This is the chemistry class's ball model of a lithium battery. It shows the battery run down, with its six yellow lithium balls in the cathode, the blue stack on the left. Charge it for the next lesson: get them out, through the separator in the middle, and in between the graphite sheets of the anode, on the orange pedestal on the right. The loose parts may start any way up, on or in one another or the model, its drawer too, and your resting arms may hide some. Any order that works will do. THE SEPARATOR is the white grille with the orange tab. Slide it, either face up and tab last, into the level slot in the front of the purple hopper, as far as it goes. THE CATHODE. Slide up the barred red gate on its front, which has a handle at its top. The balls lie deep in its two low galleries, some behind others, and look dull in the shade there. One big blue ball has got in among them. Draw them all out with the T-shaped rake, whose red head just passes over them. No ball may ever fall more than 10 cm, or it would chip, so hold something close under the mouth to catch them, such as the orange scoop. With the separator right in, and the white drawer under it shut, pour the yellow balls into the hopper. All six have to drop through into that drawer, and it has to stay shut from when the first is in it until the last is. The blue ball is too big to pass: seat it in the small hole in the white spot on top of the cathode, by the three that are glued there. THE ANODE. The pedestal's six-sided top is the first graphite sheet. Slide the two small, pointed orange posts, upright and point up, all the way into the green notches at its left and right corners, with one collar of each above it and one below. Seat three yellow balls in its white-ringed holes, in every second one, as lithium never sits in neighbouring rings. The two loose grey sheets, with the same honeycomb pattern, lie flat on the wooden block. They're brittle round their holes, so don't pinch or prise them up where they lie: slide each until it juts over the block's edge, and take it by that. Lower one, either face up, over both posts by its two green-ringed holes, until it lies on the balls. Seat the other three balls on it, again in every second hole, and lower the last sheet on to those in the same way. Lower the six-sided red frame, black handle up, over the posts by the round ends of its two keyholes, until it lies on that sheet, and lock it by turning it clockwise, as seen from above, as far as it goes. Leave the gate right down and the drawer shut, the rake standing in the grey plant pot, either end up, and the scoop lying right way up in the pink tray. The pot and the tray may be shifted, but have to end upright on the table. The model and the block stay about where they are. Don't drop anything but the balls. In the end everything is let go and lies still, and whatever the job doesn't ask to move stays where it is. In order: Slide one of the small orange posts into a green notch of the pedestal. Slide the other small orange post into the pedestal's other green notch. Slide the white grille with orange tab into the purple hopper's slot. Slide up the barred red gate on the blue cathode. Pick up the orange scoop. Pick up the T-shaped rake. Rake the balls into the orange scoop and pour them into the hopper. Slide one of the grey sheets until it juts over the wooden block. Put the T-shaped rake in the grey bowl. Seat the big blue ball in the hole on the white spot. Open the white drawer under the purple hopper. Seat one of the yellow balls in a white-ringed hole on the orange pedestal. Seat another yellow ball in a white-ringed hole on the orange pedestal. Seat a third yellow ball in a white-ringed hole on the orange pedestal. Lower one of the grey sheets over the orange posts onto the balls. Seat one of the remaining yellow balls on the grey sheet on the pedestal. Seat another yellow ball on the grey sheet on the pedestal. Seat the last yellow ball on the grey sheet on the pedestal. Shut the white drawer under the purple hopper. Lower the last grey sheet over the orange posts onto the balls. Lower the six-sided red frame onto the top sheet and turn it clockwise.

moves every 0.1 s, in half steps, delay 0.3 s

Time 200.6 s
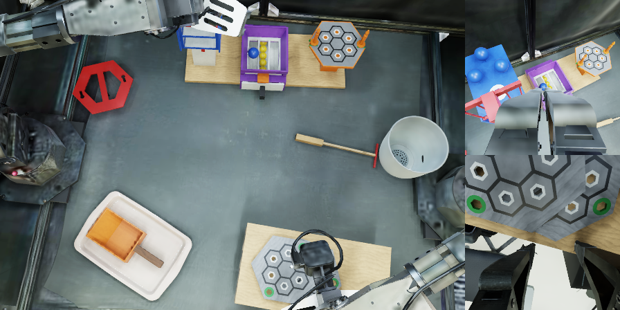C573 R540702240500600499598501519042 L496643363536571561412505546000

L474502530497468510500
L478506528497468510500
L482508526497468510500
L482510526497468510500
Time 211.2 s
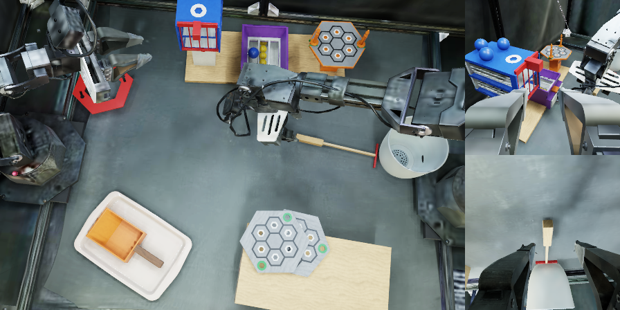C573 R538717335549587490522499598042 L463660351587527541458499591029

R489488489
R491488491
R491488493
R494492495
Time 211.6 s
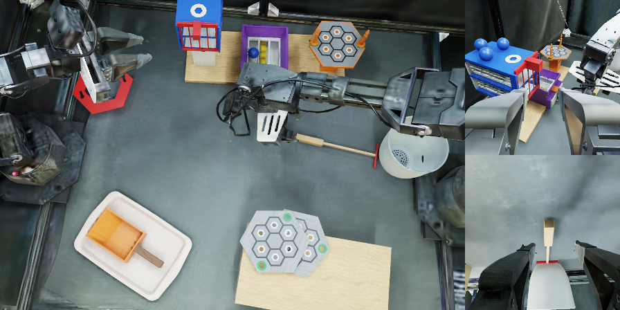C573 R538717335548587489522500597042 L463661351587527541458499591029

R496498498
hold
hold
hold
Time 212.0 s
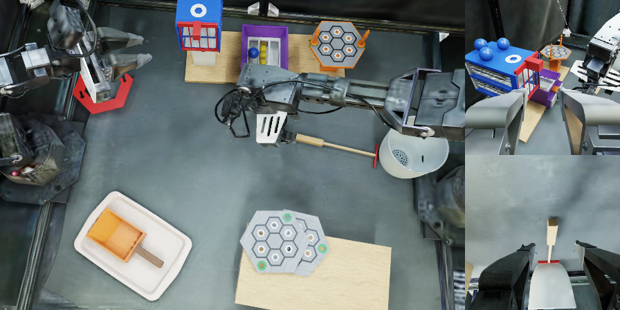C573 R537716334547588490521500598042 L463661351587527541458499591029

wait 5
R512518497
R522530496
R524532494
R524530494
R526528496498502496500
R526528496
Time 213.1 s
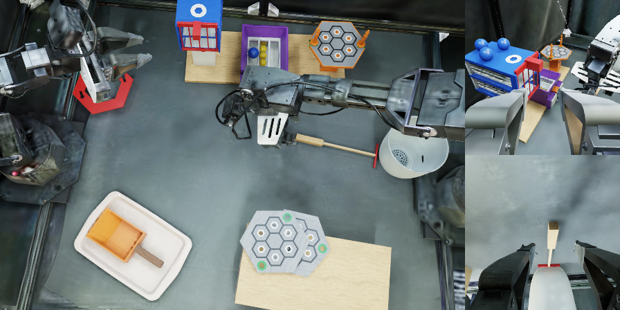C573 R537719334545589490521500598042 L463660351587527541458499591029

R522524496
R518518499
R518516499
R518518499
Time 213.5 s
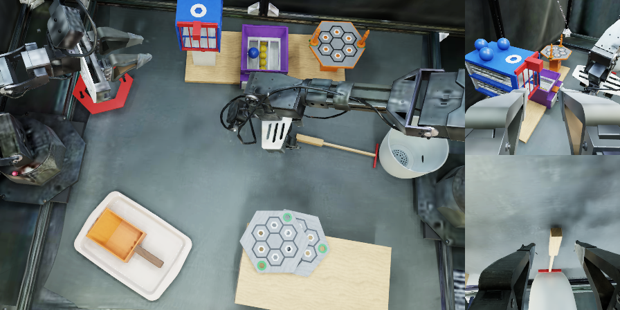C573 R540723333546588490521500598042 L463660351587527541458499591029

R520520498
R522520498
R516514499
R514508499
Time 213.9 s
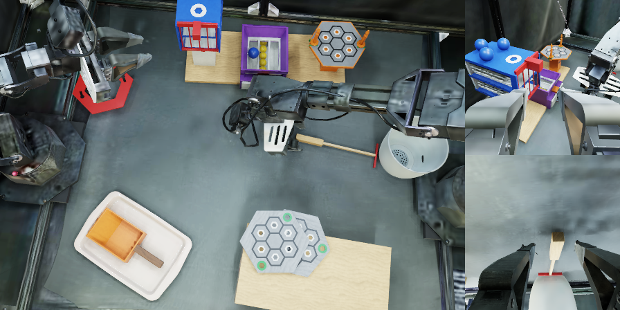C573 R541725332546588490521501598042 L463660351587527541458499591029

R514506501
R514506501
R512508501
R508506501
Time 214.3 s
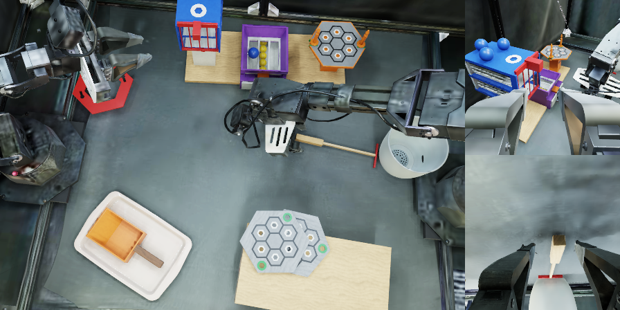C573 R542726332546588490521501598042 L463660351587527541458499591029

R506502501498502498465
R504504500500500498465
R504502500500500498478
R502504498500500498494
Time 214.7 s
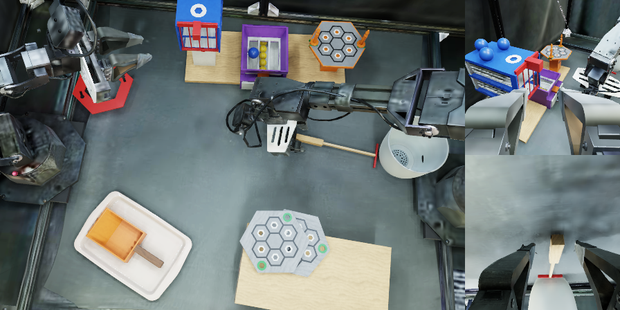C573 R543727332546588489521501598029 L463660351587527541458499591029

R502502498500500498494
R502502498500500498494
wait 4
R486488503
R470472506
R457452510498498504490
R450438506499496506490
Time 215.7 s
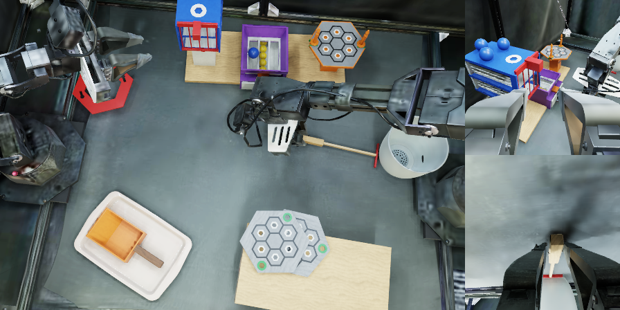C573 R544726332547587489522501598014 L463661351587527541458499591029

R462412499501494518490
R475394490502492528490
R483370487505490538490
R489362483507490542490
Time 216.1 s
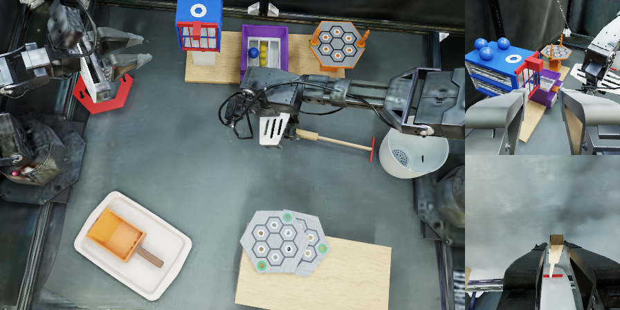C573 R538719334547588488521502598014 L463661351587527541458499591029

R494366480505490540490
R494366480505490540490
R494366480505490540490
R497366482505490540490
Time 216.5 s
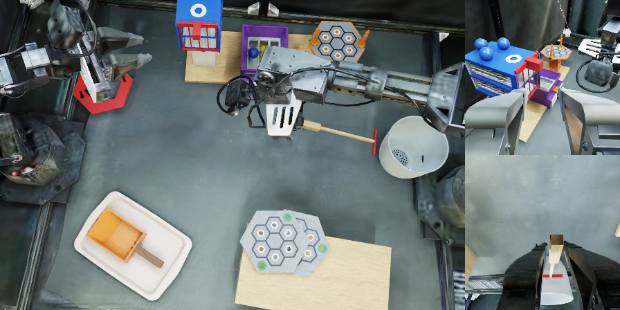C573 R536696332527596493516503599014 L463661351587527541458499591029

R494366480505488542490
R493364483507490542490
R499372482507490542490
R509384483505490540490
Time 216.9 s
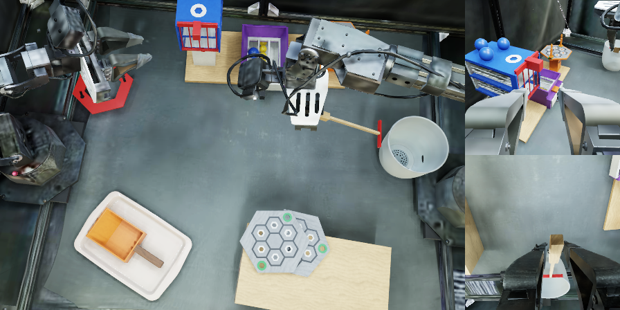C573 R537677329509599496510503599014 L463661351587527541458499591029

R533420485503490536490
R555450487501494536490
R570474492501496532490
R572482492498496530490
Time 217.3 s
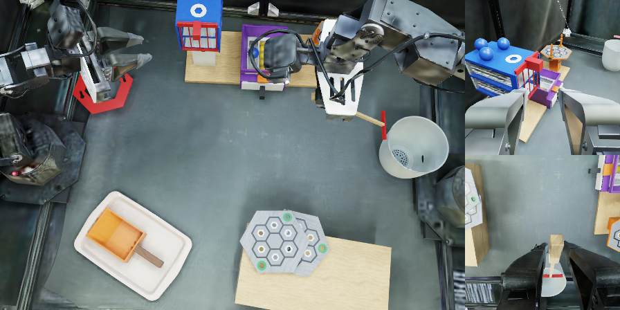C573 R539658326488599499504501600014 L463661351587527541458499591029

R572486492498494530490
R572486492498494530490
R572486492498496530490
R569488490498496530490
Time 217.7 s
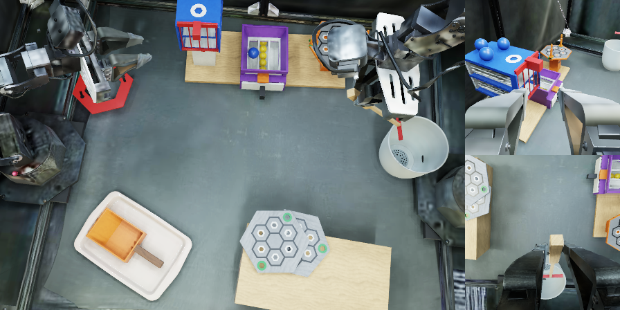C573 R552652324470595499499501600014 L463661351587527541458499591029

R567488490496496530490
R566490493496496528490
R556490495496498524490
R544492496494498521490
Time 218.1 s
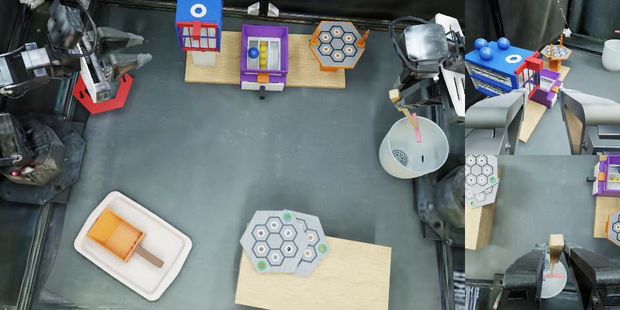C573 R566649323454589497494500600014 L463661351587527541458499591029

R532496495493498517490
R524496498493498513490
R516496499495498510490
R512496501495498510490
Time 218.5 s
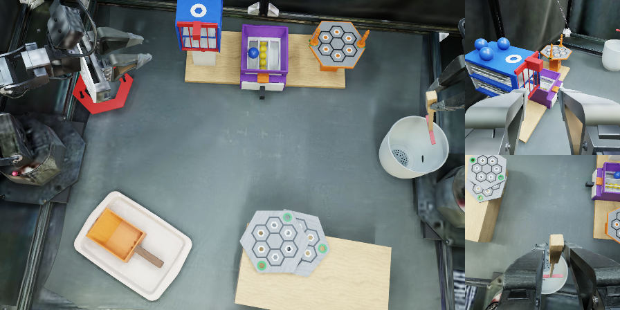C573 R578647321442581497492498600014 L463661351587527541458499591029

R510498503495500508490
R508498505495500508490
R508498505495498508490
R508498505495498508490
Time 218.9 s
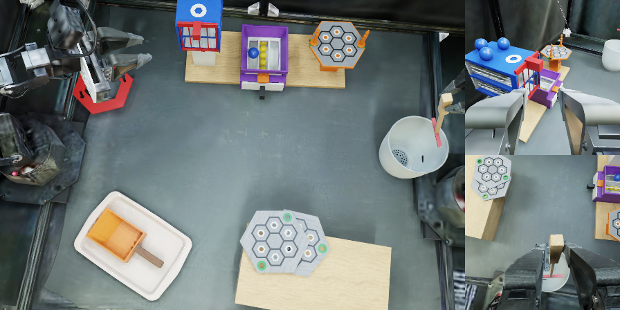C573 R583646320438578496491498600014 L463661351587527541458499591029

R506498505495500506490
R501500508495500506490
R497500508496500504490
R495500508
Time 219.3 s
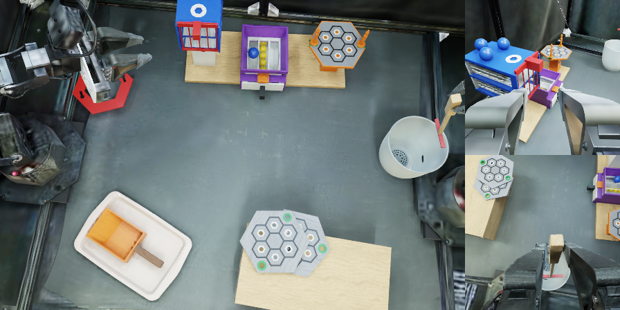C573 R585645319435576495490498600014 L463661351587527541458499591029

R493500509
R493500509494500502490
R493502511494500502490
R495502508
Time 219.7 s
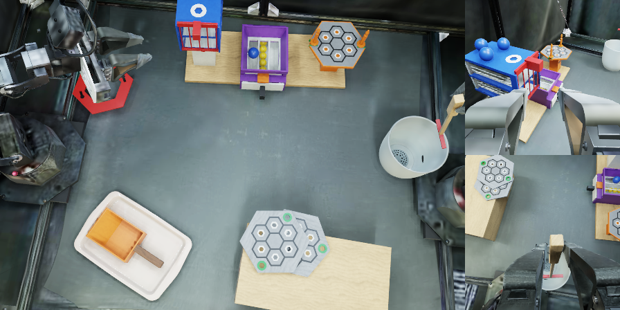C573 R585645319435576495490498600014 L463661351587527541458499591029

R497500506
hold
hold
hold
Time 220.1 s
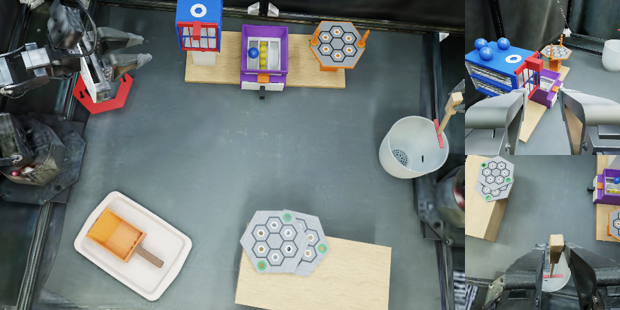C573 R585646320434575494490500600014 L463661351587527541458499591029

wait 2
R498520500
R498540498
R496566496500498496490
R496578496
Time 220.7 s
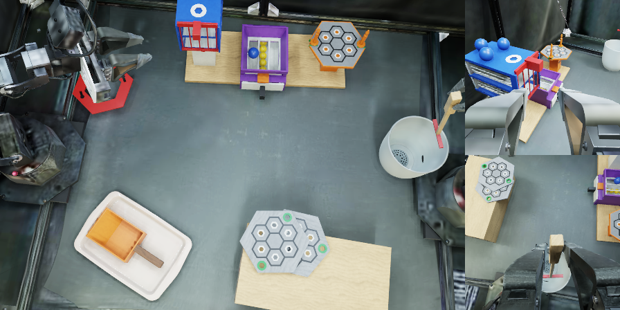C573 R585646321434575493491501600014 L463661351587527541458499591029

R496586496502498496490
R498588496
R498590496502500496490
R498590496501500494490
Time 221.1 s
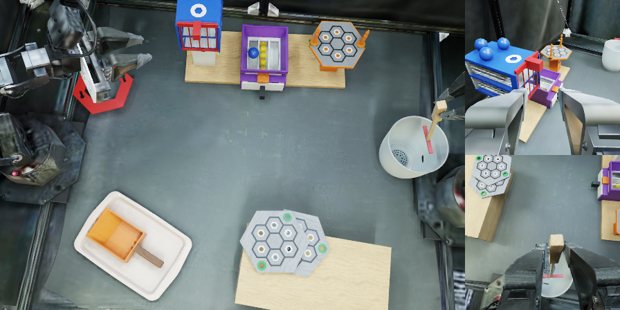C573 R584656321435575493490501599014 L463661351587527541458499591029

R496582494
R494576495
R498552496
R494542497501500492490
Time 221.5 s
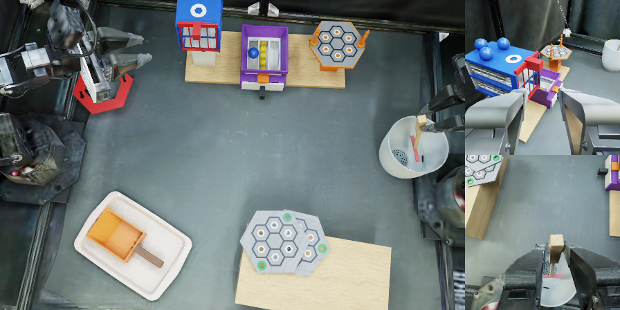C573 R583671320436577493491501600014 L463661351587527541458499591029

R490538497503500486490
R492530495501498488490
R492526495501498488490
R492526499499500488490
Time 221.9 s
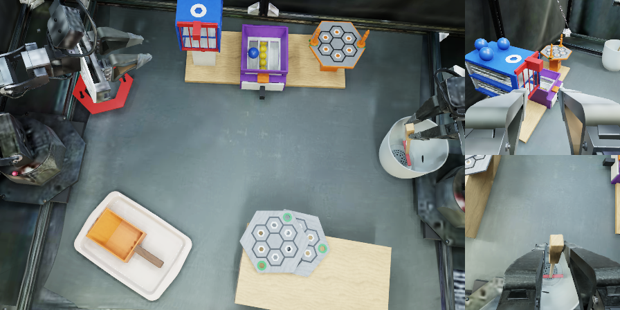C573 R581680320438579494491500600014 L463661351587527541458499591029

R490526497501498488490
R494520497501498492490
R498518498501500492490
R498518498501500492490
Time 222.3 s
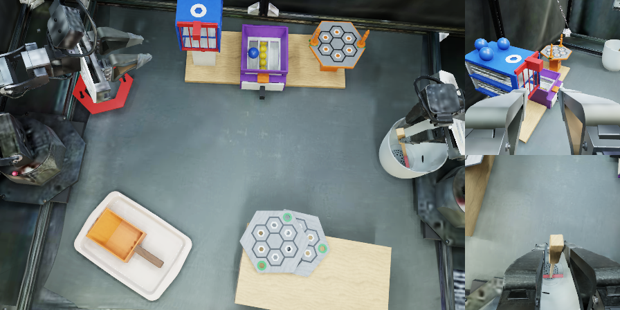C573 R579684320444582494490500600014 L463661351587527541458499591029

R496520498501500492490
R494518499501500492490
R496518498501500492490
R498512498
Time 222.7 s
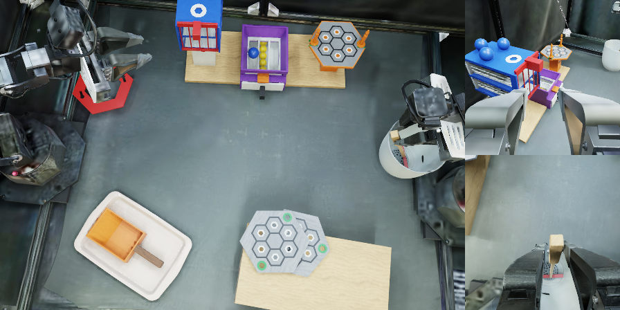C573 R578687320447585494490500600014 L463661351587527541458499591029

R502506498
R504504500
R504504500
R504504500
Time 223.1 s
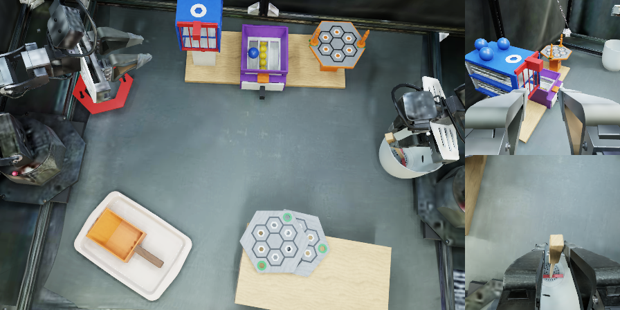C573 R576689319450586494490501599014 L463661351587527541458499591029

R504502500
R504502500
hold
hold
hold
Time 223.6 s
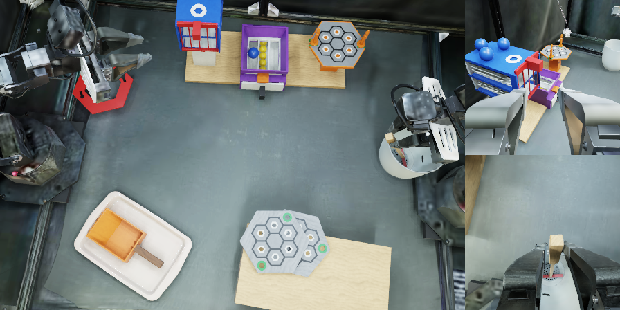C573 R577689320450587495490500600014 L463661351587527541458499591029

R500500500500500500532
R500500500500500500532
R500500498500500500524
R502502498500498500506
hold
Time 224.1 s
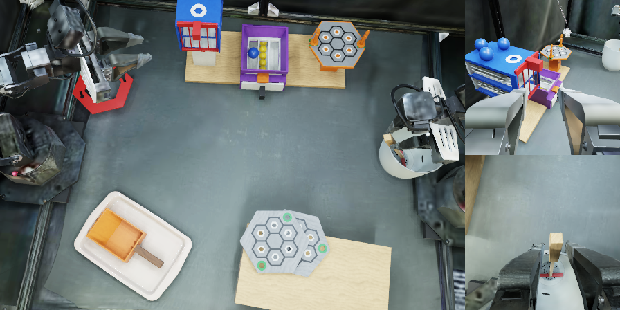C573 R577689320451587495490500600030 L463661351587527541458499591029

hold
hold
hold
hold
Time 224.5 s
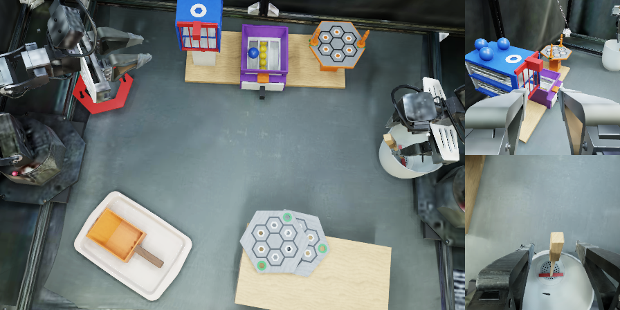C573 R577689319451587495490500599045 L463661351587527541458499591029

hold
hold
hold
hold
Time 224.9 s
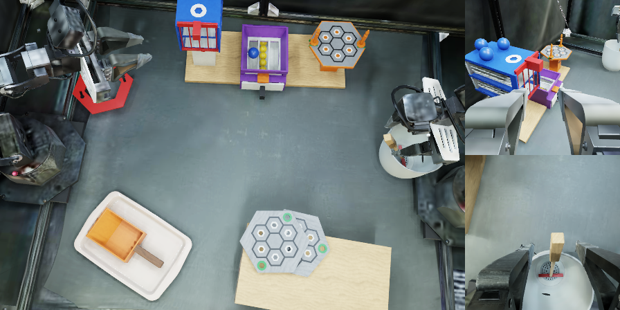C573 R577689319450587495489500599045 L463661351587527541458499591029

R510482501
R522462504
R514442519498500498500
R501434532496500496500
R474452544494498495500
R450472554494498495500
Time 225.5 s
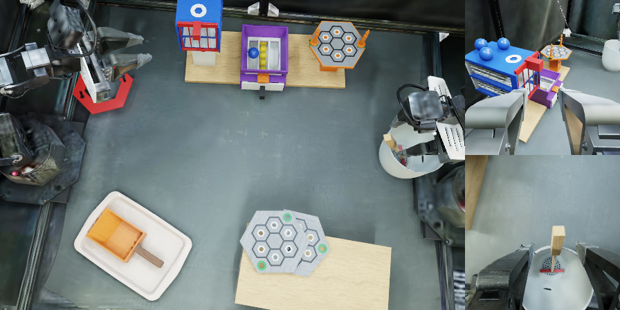C573 R580685320451587493490502599045 L463661351587527541458499591029

R439486559494498495500
R455488540
R453488540
R444486549504500500500
